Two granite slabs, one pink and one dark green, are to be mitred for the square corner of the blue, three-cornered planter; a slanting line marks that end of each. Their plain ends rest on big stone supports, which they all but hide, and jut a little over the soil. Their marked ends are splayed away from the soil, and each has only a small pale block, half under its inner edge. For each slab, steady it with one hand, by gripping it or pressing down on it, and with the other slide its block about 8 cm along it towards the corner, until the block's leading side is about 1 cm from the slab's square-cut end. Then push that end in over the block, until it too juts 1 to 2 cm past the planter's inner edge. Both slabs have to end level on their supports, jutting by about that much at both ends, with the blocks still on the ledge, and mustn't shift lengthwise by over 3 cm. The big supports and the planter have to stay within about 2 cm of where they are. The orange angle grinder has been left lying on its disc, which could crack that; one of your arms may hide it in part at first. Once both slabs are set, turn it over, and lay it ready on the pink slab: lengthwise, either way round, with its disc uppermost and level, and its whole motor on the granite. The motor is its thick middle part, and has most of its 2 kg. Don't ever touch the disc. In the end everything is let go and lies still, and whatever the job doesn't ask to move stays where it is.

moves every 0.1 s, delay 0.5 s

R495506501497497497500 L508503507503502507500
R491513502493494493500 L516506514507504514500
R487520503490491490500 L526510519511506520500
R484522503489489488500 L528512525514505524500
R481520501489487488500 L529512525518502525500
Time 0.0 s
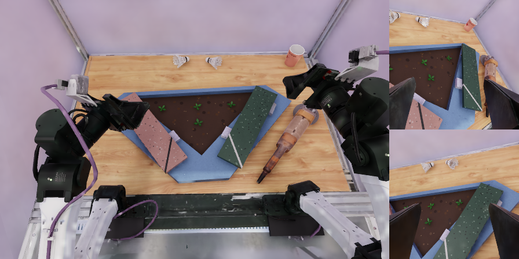C563 R571614345485517597594534508087 L461623333550506586575448460087

R481516500491486488500 L530512524520500525500
R481514500492486488495 L531512518521499524491
R481514500492486488495 L531511515522498522491
R485507499495489491500 L520505513519496516493
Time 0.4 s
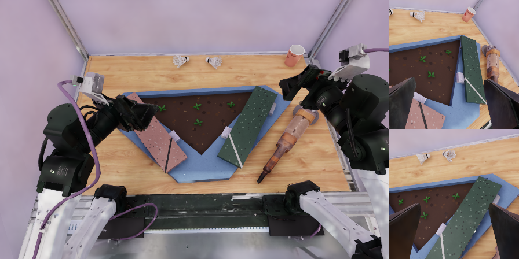C563 R569622347483528594596528509087 L470627335559511580576459450087

R485506499495489491500 L520504509519496515493
R485507500495489492500 L521504506519496514493
R486506500496489493500 L520503503517497512495
R485510501495489492495 L524509498517498513493
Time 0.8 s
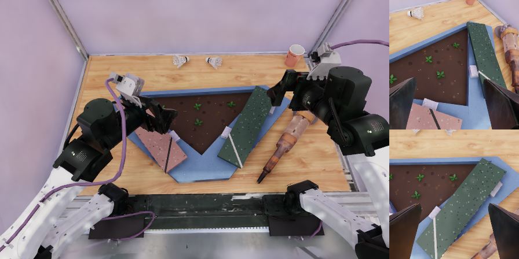C563 R563632348476544586597518518083 L482635337563517576578486439079

R485512500494488491495 L522510497518496514494
R485508500495489492500 L519506497517496511495
R484510500494489492500 L522507492517498512494
R485510500494488492500 L519507492517496512494
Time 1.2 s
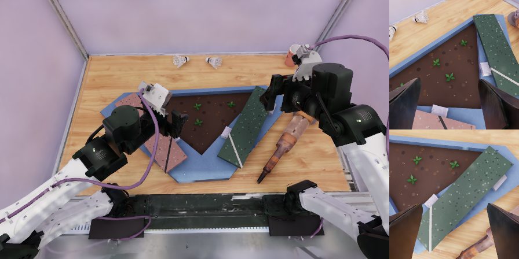C563 R559638349472554580596512525083 L492640336563518576576507436072

R486506500496489493500 L516505493516496510495
R486509501495489493494 L519507488516498510493
R485510501495489493494 L518508488516497511493
R486507501496490494495 L516506490515497509495
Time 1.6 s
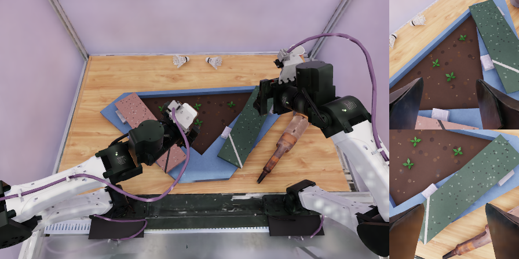C563 R556644349470562572594507532078 L499647333562520576572524435066

R485508501495489493500 L519509485514498510493
R486509501495489493500 L518510485515498510494
R486507501495489494500 L517509485514498509500
R486510501495489494495 L519512481514499510494
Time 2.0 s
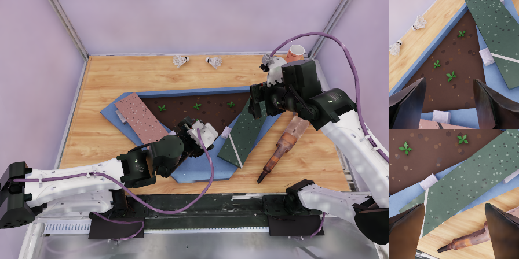C563 R552651349470572563591502541073 L507654329560520577564545438055

R486510500494489494495 L519512481514498510494
R485509501495489494500 L519511480513498509495
R484511501494489493500 L520512478514498509493
R484512501494488493500 L521508477514498508494
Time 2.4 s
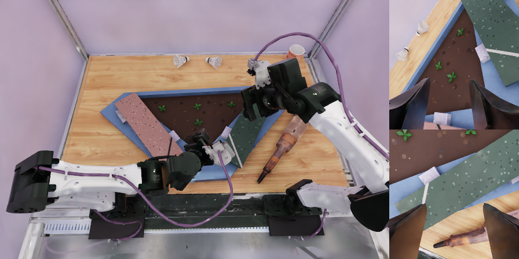C563 R548658349471579554587499549072 L515661322560520577553562442049

R485512501494489493500 L523503478513498505495
R485513500493489493494 L525503477514499506500
R485514500493488493494 L525504477514499506500
R486512500494489494500 L522504479513498506500
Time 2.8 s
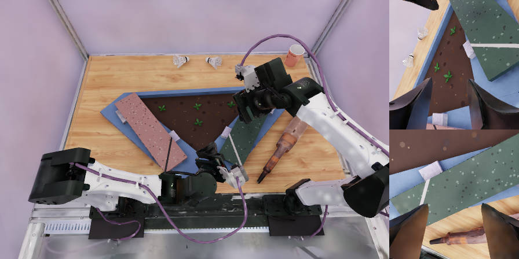C563 R545664349472585545583497556067 L521670315559522577539576448042

R486515499493488493500 L524507478514498507500
R485517498492487493500 L525507479515498509500
R487511499493489494500 L521503484513498506500
R487514498492488493500 L523506487514498509500
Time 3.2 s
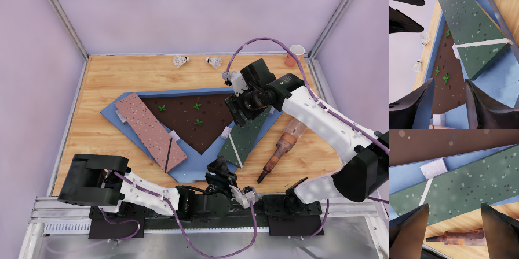C563 R541671349476590535577495564062 L528677307559520578526587458037

R487514497492488493500 L524506489515497511500
R486515497491487492500 L530508491516497513500
R487515496491487492500 L529509492516498514500
R491511496492489493500 L522506496514498512500
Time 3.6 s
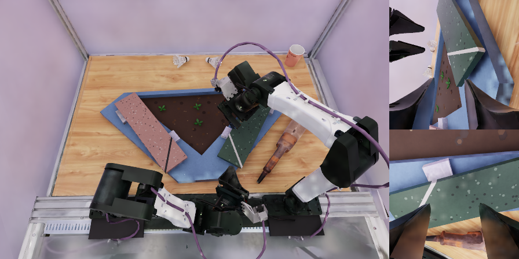C563 R538679349480595525569495572062 L536684300559518579513594469037

R493507496493490494500 L512502503509497506500
R493505496493490495500 L505500508505495502500
R493504496494491495500 L501499511503495498500
R494504495494492495500 L500499511502495497500
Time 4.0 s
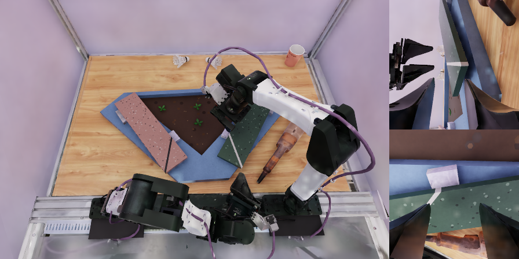C563 R534686349486598515562496579062 L544690297557516581498598482037

R496500495496494497500 L500500512501494497500
R498496496497496498500 L499500512501494497500
R499493497498497499500 L499500512500494496500
R499493497 L499501512500495496500
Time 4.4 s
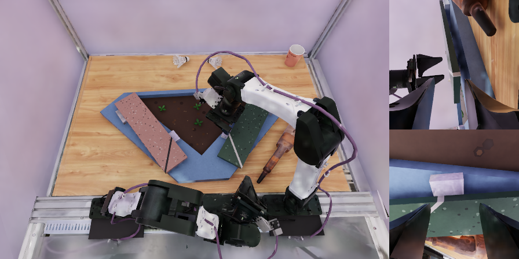C563 R532690349491599509555498583062 L547693297556515582489599490037

R498494497 L500501511500495496500
R499495497 L500499509500495496500
R498495497 L500497507500496496500
R499497497 L501495505500496496500
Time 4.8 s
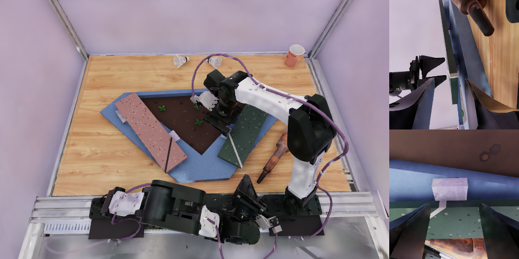C563 R532691349493600506553499585062 L547694299554514583489599490037

R499499497 L501494505500496496500
L501494505500496496500
L501495505500496496500
L500496505500497497500
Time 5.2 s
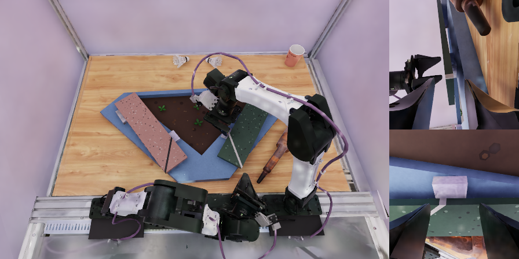C563 R532690349493600505552499586062 L547696301553514584489599490037

L499498504
L499499502
hold
hold
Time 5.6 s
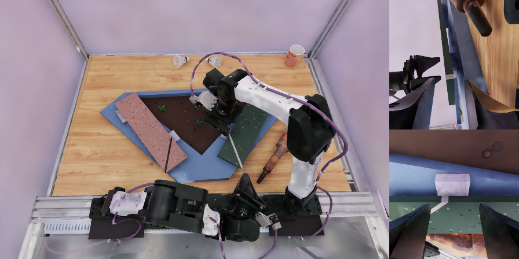C563 R532690348494600504551500586062 L547695301552513584491599490037

hold
R499502501 L500502501
R499503501 L499503504500499500500
R498506501 L498503509500498500500
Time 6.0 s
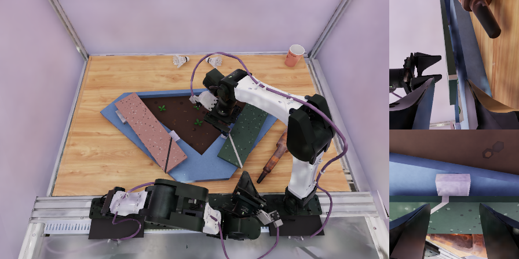C563 R532690348494600504551500586062 L547694302550512585493599490037

R497509501 L497504513500497501500
R496512500 L497502516500496501500
R497514500 L497501517500496500500
R498516499 L497501516500496500500
R501518498 L497501516500496500500
R502519497 L497500515500496500500
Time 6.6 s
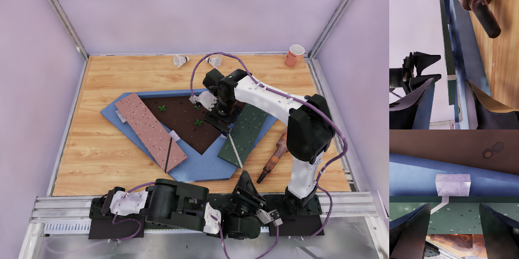C563 R531690348494600504551500586062 L546695304549512586494599490037

R502518497 L497500515500497500500
R501517497 L497500514500497500500
R501517497 L497500514500497500500
R502518497 L499500509500498501490
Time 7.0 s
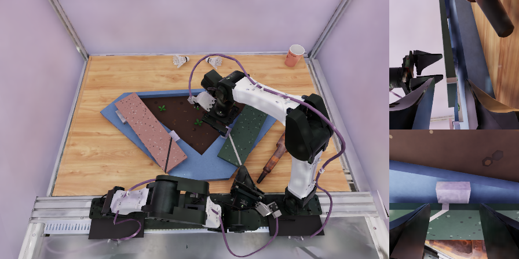C563 R530692349493600505550499587062 L545695309545512589494599490037

R502518497 L500501505500499501490
R503515497 L500503503500500501466
R502511497 L500504501500500501473
R503509497 L500501500501501501483
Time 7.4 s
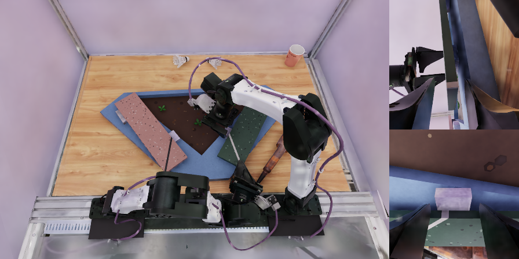C563 R530695349493600505550499587062 L543695314541512590495599489037

R503507497 L501497500500501499486
R503507496 L501494500501501499486
R504507496 L501491500501501499486
R503506496 L501489500502501498490
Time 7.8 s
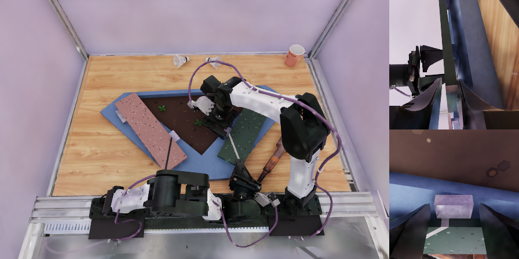C563 R530698348493600505550499587062 L543696315540512591494599490015

R502504498 L501486500502501498490
L501483500503501498490
L501480500503501497490
L501481500503501497490
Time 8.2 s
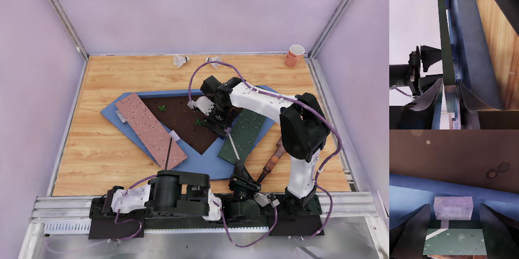C563 R530699348493600505550499587062 L543696315540512591494599490015

L501483500502500497490
L501484500502500498490
L501485500
L501485500
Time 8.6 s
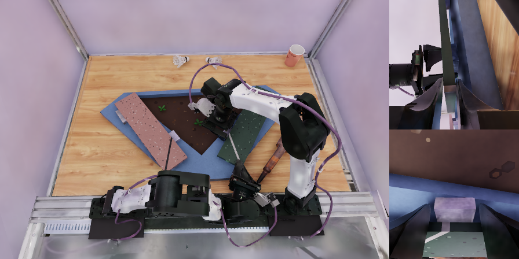C563 R530700348493600504550500586062 L543696315540511591494599491015

L501485500
L501486500
L501488500
L500489500
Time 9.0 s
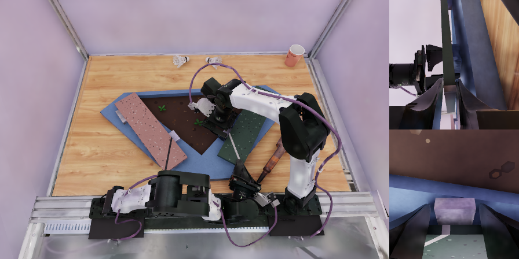C563 R530700348493600504551500586062 L543695315540510591494600492015

L500491500
L500492500
L500492500
L501493500
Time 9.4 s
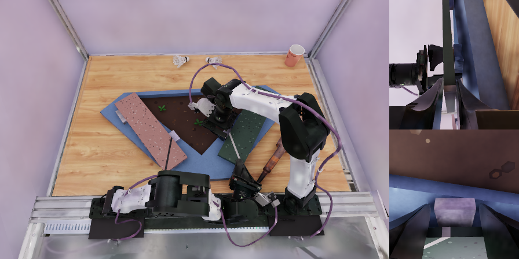C563 R530700348493600504551500586062 L543694315540509591495600493014

L501495500
L501498500
hold
hold
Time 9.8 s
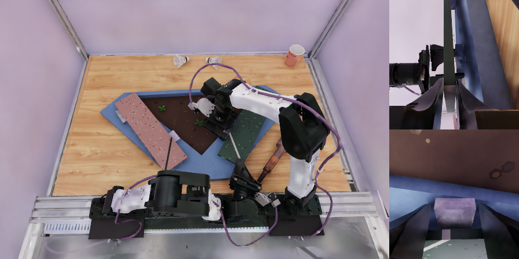C563 R530700348493600504551500586062 L543693315540508591495600494014

hold
hold
hold
hold
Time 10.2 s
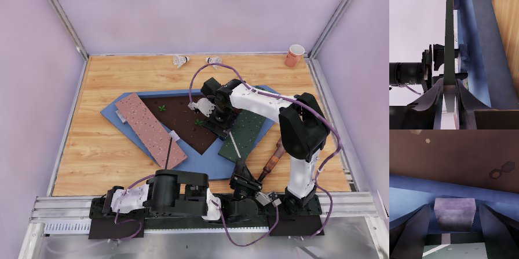C563 R530700348493600504551500586062 L543691315541508591496600494014

R500500500500500500470
R500500500500500500470
R500500500500500500478
R500500499500500500485
R500500499500500500485
R500500499500500500485
R500499499
R500497499
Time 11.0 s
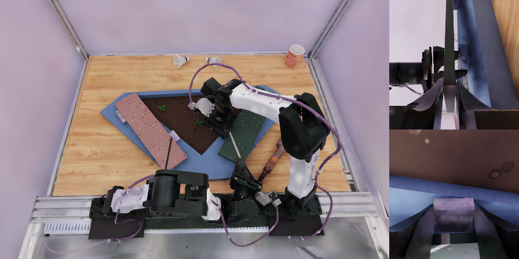C563 R530700348493600505551499586047 L543691315541508591496600493014

R499496497
R498494495
R494494489
R491494482
R487494477
R484494471
R480495467498500503490
R480495466497500503490
R481495465496501504490
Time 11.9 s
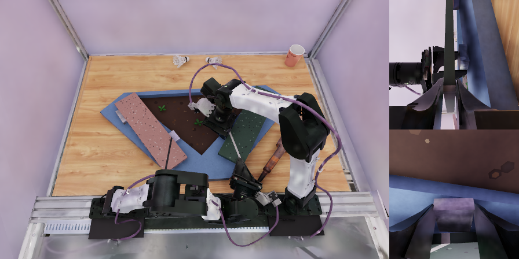C563 R530700348495600506550498586047 L543691315540508591496600493014

R481495465495501504490
R481495464495501504490
R481495463495501504490
R485495469495501503490
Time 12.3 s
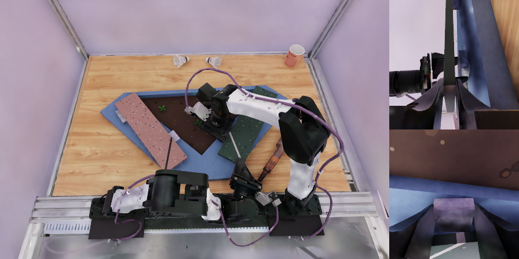C563 R527700343496599509550494586047 L543691315540508591496600493014

R489495476495501504490
R492496483495501504490
R494497486496500504490
R495500487496500503490
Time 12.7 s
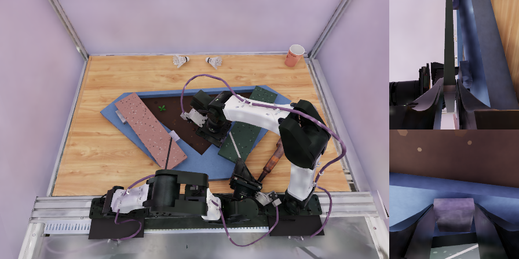C563 R523700337496599510550493586047 L543691315540508591496600493014

R495502487496500503490
R496502487495500503515
R496502486495500503515
R496502486495500503514
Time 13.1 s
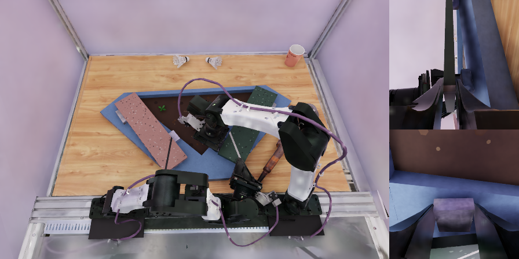C563 R522700335496599509551494586047 L543691315540508591496600493014

R495498491498500502500
R495498492498500502500
R495498492498500502500
R495498492498500502500
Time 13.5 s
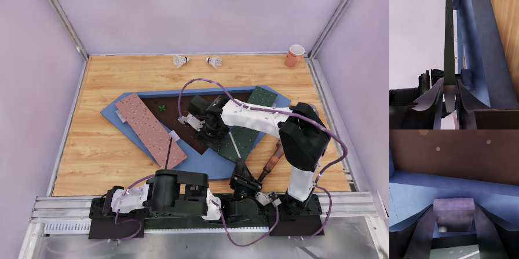C563 R522701333496600507551496586059 L543691315540508591496600493014

R495495492498500502500 L500502500
R495492492498500502500 L500504500
R494486492498500502500 L500507499
R493480493498500503500 L500510499
R491475495498500503500 L500512500
R491472498 L500514500
R491472500500499503500 L500516500
R491475500501499503500 L499516500
R491476501501499503500 L499517500
R490476502501499503500 L498517500
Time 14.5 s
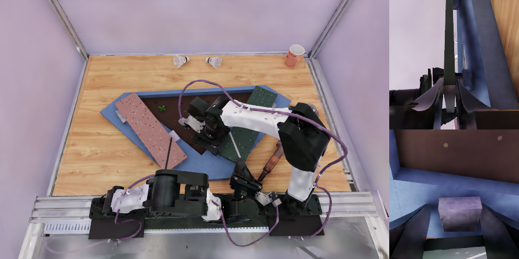C563 R522700332496600505551498586061 L543691315540508591496600493014

R489476503502500504500 L499518500
R489478503502500503500 L499518500
R491483502502500503500 L499517500
R492485502502500503500 L498515500
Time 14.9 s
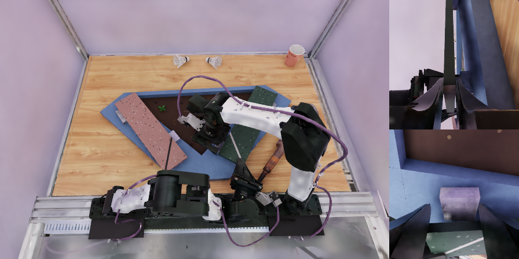C563 R522696331497600503551499586061 L544692315540507591498600493014

R493488502502500503500 L498514500
R493489503502500503500 L498514500
R493489503502500503500 L498513500
R492489503502500503500 L499510500
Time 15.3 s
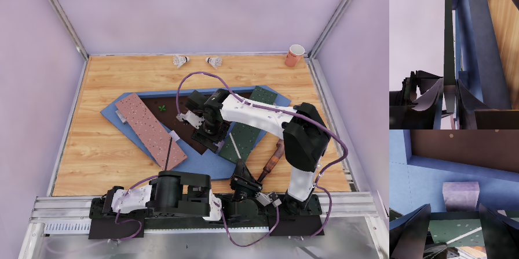C563 R521692332496600503551499586061 L544693315540507591498600493014

R493490503502500503500 L499506501
R495492502 L499503500
R498495500 L499503500
R500497500 L499502500
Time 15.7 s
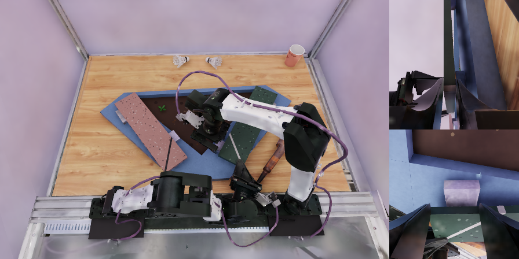C563 R521692331496600503551500586061 L544695315540507591498600493014

R499497500 L499502501
R499497501 L499502501
R499497501 L499502501
R500498501 L499502500
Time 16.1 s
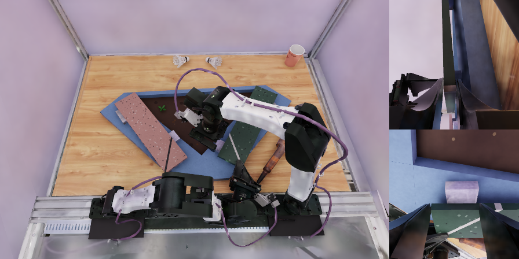C563 R519690332494600504551500586061 L543696315540507591496600494014

R500498501 L499502501
R500498500 L499502501
L499502500
L499502500
L499502500
L499502501
L499502501
L499502500
R501504500500499499510 L499501500
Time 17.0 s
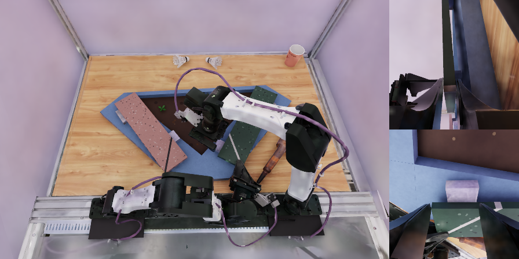C563 R519689332493600505551499586061 L543696315540507591496600494014

R501506499500499500510 L499499500
R502509498500499500522 L499497500
R503514497500499500515 L499494500
R504517496500499499511 L499492500
R504519496 L499489500
R502518498 L499488500
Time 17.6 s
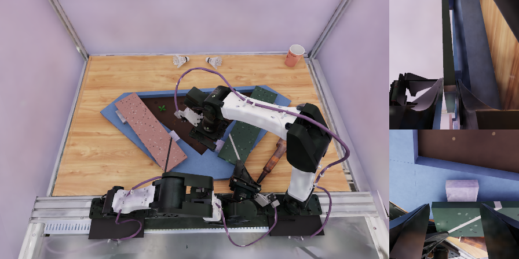C563 R519689332493600505551499586070 L543696315540507591496600494014

R501518499 L499486500
R501516500 L499485500
R500516501 L499485500
R501516500 L499485500
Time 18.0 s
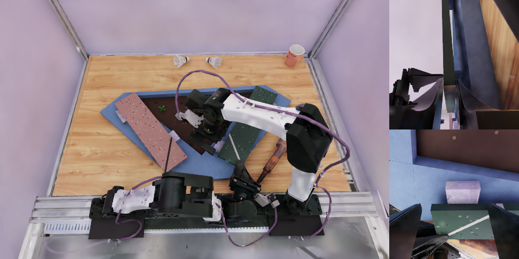C563 R520692331494600504551499586085 L543696315540507591496600494014

R501517500 L499485500
R502516499 L499485500
R502514499499499499460 L499485500
R502512499499499499460 L501486500
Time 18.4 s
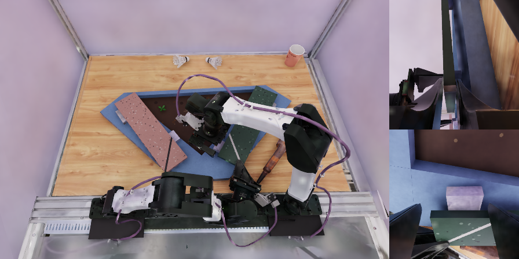C563 R520695331493600505551499586085 L543696315540508591496600493015

R503512498499499498460 L502487499
R503512496498499498484 L502489499
R503512496498499499488 L502491499
R504512497 L502492499
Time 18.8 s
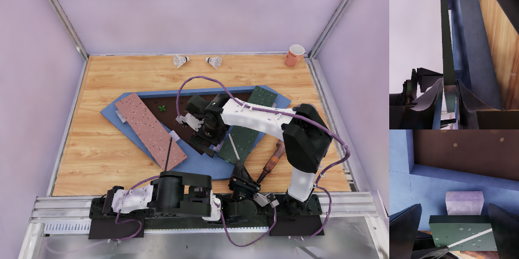C563 R519697331492600506551499586075 L543696315541509591495600492015

R505512498 L501494499
R505512498498500498500 L501495499
R504512498498500497500 L501496499
R505512498498500497500 L501496499
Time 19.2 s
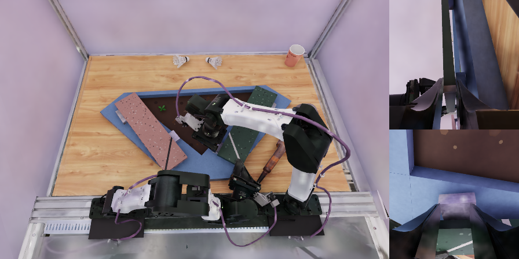C563 R519697331492599506550499586035 L543694315541509591494600492014

R505512498498500497500 L501497499
R504511498498500497500 L501498499
R504511498498500497500 L501498499
R505511498498500497500 L501498499
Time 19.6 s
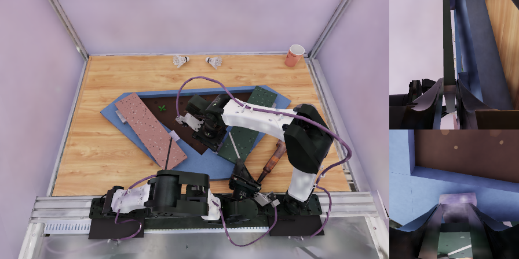C563 R519697331491599507550499587032 L543693315541509591494600493014

R504511498498500497500
R504511498498500497500
R504511498498500497500
R504511498498500497500
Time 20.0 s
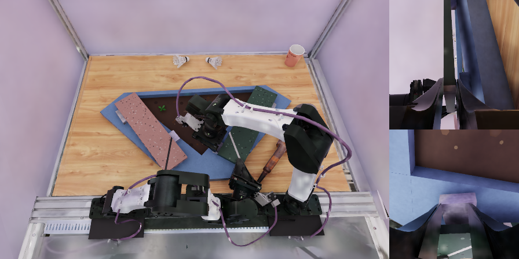C563 R519697331491599507550499587032 L543693315541508591494600494014

R505511498498500497500
R505511498498500497500
R505511498498500497500
R504511498498500497500
R502503499498500497500 L500502500
R501496499498500497500 L500504500
R500495500498500497500 L500504500
R500490500498500497500 L500507500
R498487502 L500510500
R497484503 L500512500
R498488502 L499513500
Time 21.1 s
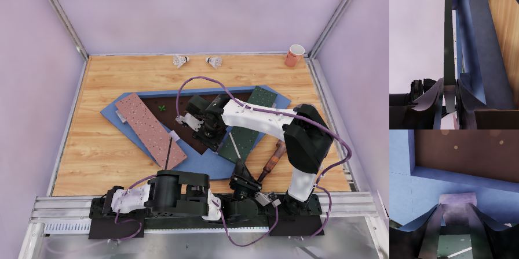C563 R519697331491599507550499587032 L543692315541508591496600493014

R499489502 L499516500
R499490501 L499518500500501503490
R499487502 L499520500500501503490
R498486503 L499522500500501504490
